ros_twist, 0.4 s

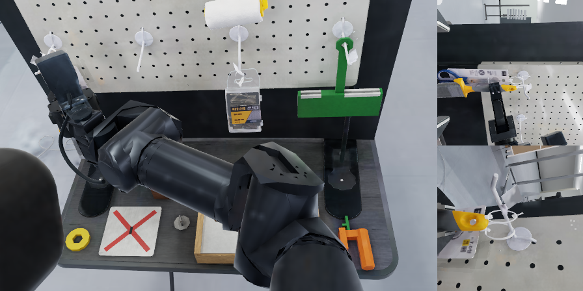R 605 213 324, 78 58 -24, 59 -81 -5, 23. L 446 351 290, 87 -48 7, -48 -88 0, 91. Camera 9 -202 883, 63 14 -76, 8 -99 -12

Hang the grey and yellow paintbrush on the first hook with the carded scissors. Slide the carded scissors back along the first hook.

right_twist: {linear: {x: 0.002, y: -0.001, z: -0.014}, angular: {x: 0.00, y: -0.01, z: 0.00}}
right_gripper: {position: 0.010}
left_twist: {linear: {x: 0.000, y: 0.000, z: 0.000}, angular: {x: 0.00, y: 0.00, z: 0.00}}
left_gripper: {position: 0.091}
